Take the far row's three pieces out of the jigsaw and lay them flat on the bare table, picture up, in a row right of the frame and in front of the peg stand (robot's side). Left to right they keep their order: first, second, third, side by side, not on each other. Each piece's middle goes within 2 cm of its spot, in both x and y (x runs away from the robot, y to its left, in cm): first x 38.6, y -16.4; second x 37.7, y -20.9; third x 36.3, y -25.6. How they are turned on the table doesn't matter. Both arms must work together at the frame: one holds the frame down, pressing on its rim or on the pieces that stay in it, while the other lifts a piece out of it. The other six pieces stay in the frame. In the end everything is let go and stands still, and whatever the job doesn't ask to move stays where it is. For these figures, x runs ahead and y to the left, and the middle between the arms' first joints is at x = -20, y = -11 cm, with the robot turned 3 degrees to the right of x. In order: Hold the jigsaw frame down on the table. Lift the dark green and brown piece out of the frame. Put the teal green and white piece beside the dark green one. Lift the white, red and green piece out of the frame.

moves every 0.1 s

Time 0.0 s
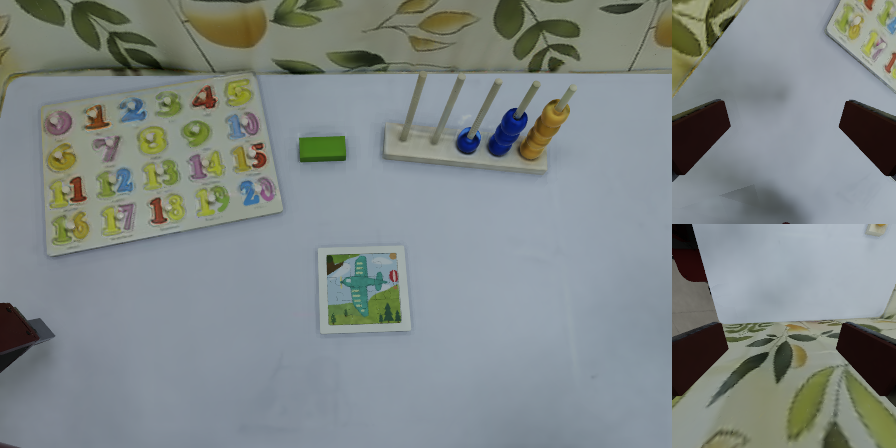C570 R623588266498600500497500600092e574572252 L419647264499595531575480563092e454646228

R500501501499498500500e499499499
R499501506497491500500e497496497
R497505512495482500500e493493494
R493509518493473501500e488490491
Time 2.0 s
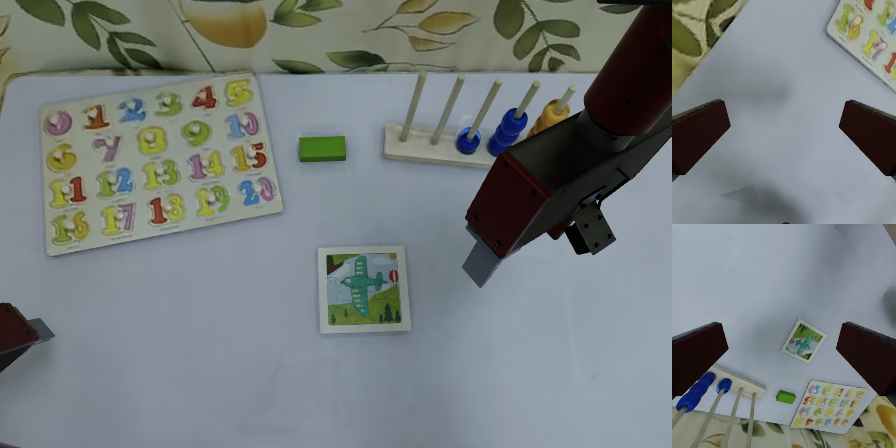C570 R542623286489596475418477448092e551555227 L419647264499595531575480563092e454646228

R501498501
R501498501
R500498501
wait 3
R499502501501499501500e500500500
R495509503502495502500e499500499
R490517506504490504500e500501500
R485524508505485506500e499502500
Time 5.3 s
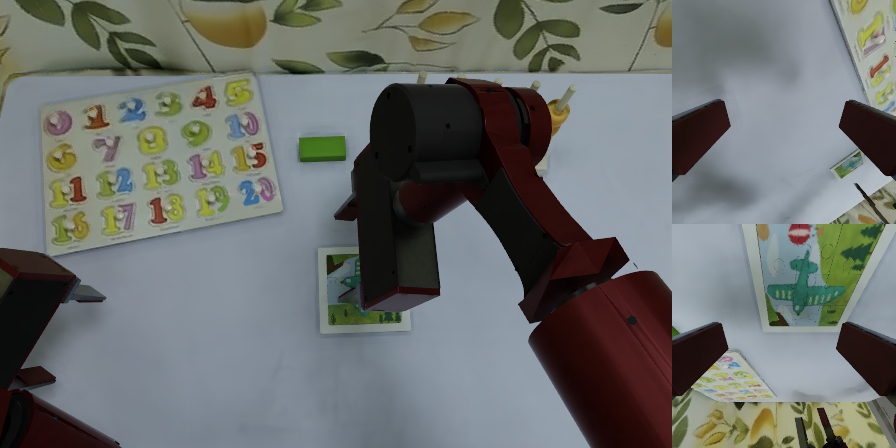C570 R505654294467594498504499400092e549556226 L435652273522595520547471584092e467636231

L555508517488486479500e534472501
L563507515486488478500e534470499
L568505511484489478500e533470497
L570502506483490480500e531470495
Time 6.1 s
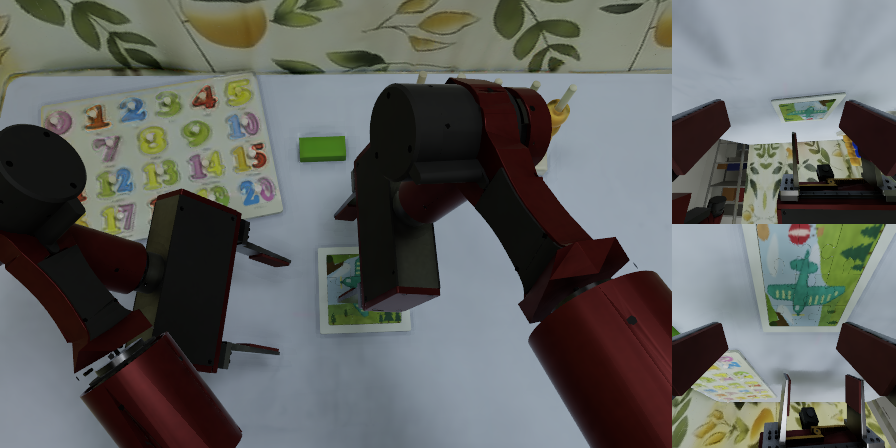C570 R505654294467594498504499400092e549556226 L488654280568573496509497600092e492615228

L524496496494499495500e508491497
L508498499e503497499
hold
hold
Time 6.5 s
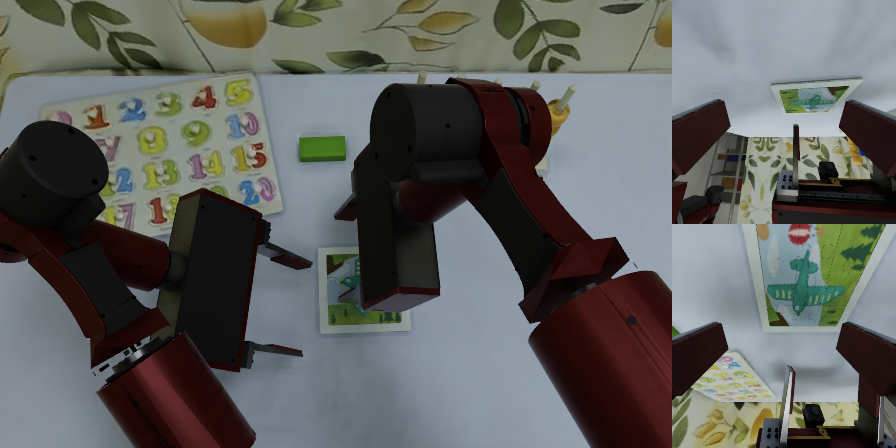C570 R505654294467594498504499400092e549556226 L493653279570571494509500600092e493613227

hold
hold
R500505500500500500460 L500506500500500500460
R500510500500500500460 L500512500500500500460
R500507499500500500460 L500508500500500500460
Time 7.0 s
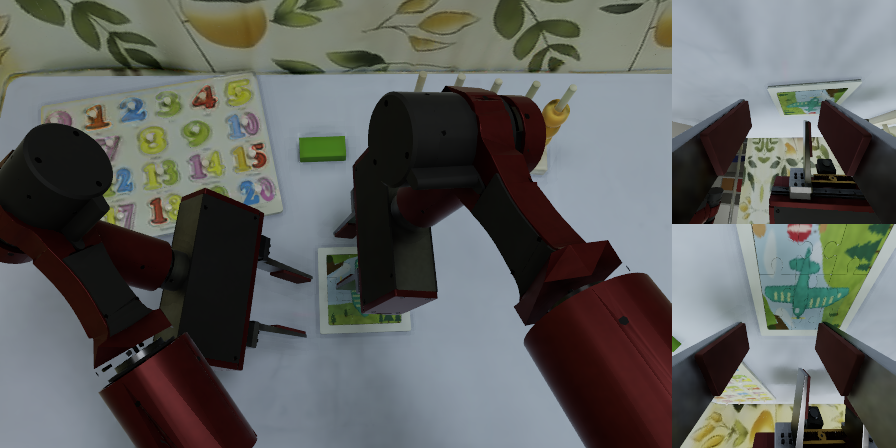C570 R505657294466594498504499400046e549557226 L493655280570571494508500600046e494613227

R495503500500500500460 L505504499500500500460
R491502501500500500464 L510503499500501500464
R491502501500500500479 L510503499500501499479
R492502500 L508503499
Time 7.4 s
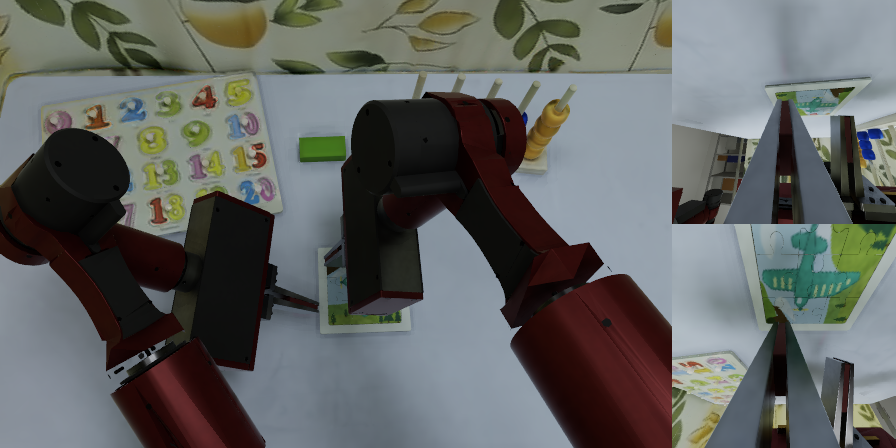C570 R502657294466594498504499400000e549559227 L496656280571571494509499600000e495613226

R492502500 L507504499
R493502501 L507504500
R494502501 L506503500
R496502500 L504502499e500506496
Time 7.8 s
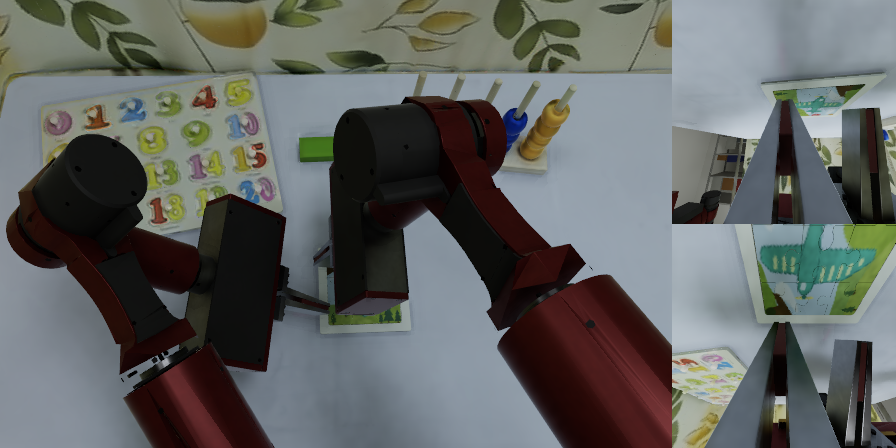C570 R499658294466594498504499400000e550560228 L499657280571570494509499600000e496613224

R497503500e502498503 L503503499e499508496
R497503500e502498503 L503504499
R497502500 L503504500
R497503500 L502504500
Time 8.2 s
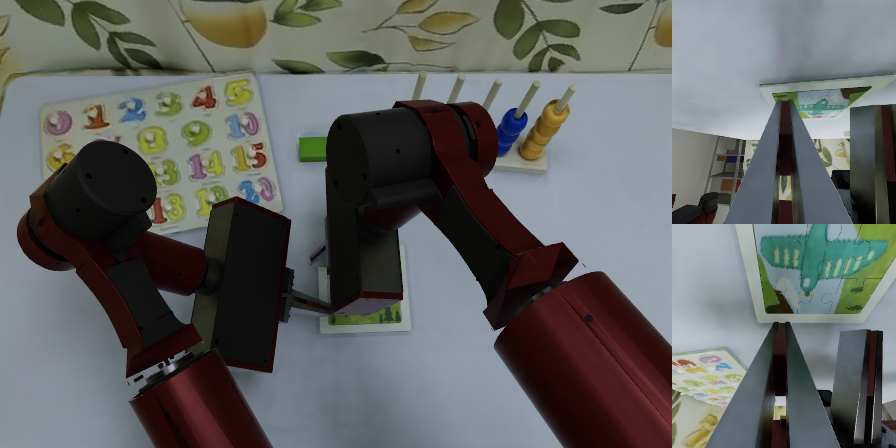C570 R498659294466594498504499400000e550561229 L500659280571570494509499600000e496615223

R497503500 L502503500
R498502500 L502503500
R498502500 L501503500
R498502501 L501502500
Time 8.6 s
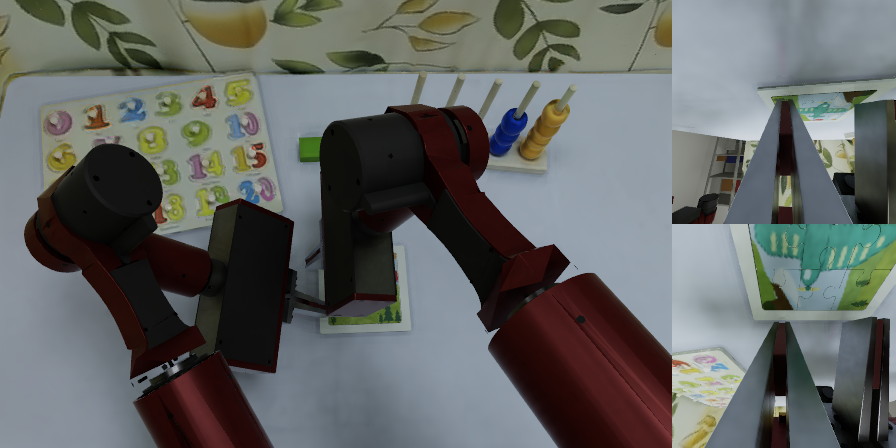C570 R496660294466594498504499400000e550562229 L501660280571570494509499600000e496616223

R499502500 L501502500
L500502500e498508497
R500502500 L500502499e497509497
R500502500 L501503499
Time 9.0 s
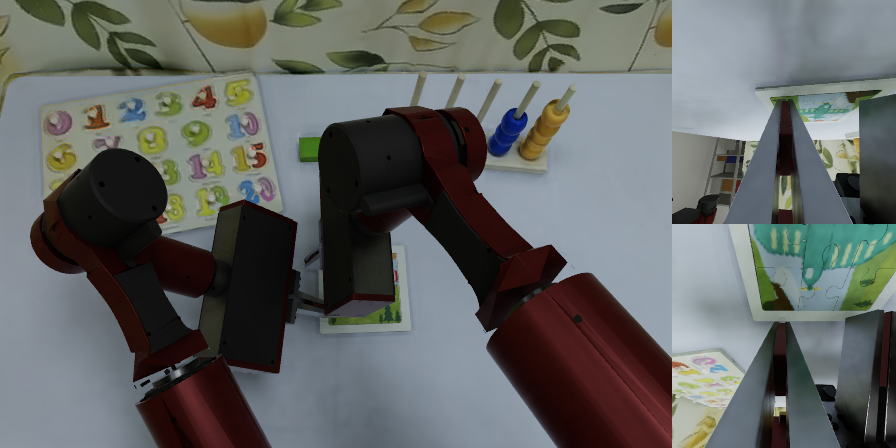C570 R496661294466594498504499400000e551562229 L502661280571570494509499600000e496618222

R500502500 L500503500
hold
L500502500
R500501500 L500502500
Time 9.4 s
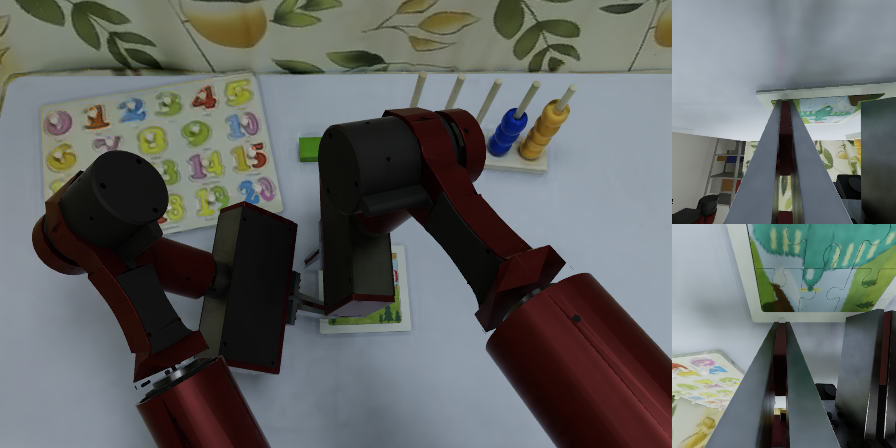C570 R496661294466594498504499400000e551563230 L502662280571570494509499600000e495619222

L500502500
R500501500e502496502 L500503500e497508498
R500502500e502496502 L500503500e497508498
L499502499
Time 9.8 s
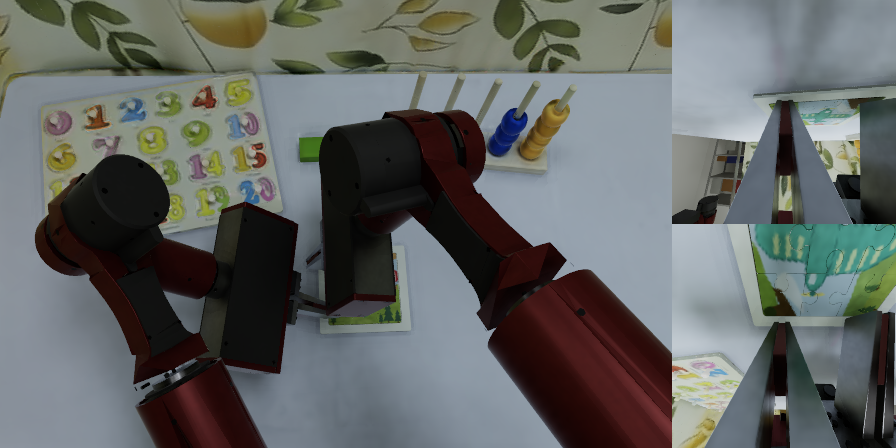C570 R497662294467594498504499400000e551562230 L502662280571570494509499600000e495620221

hold
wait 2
R499502500500501500500
R499503501
R500504500
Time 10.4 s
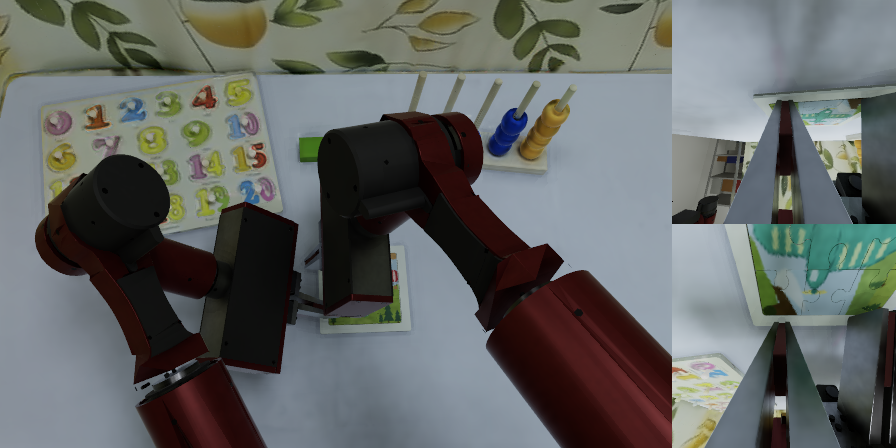C570 R496663294466594498503499400000e551563231 L502662280571570494509499600000e495620221

R500504500
R500503500
R501502500
R502501500
